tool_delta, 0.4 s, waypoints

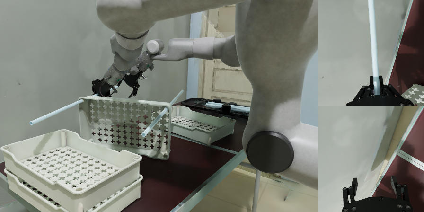R -161 250 1195, -57 79 21, 77 61 -21, 70. L -250 234 995, -58 61 54, 61 76 -21, 10. Camera 411, 0 26 96, 100 0 0

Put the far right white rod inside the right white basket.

R446467469486491503501 L500500500500500500490
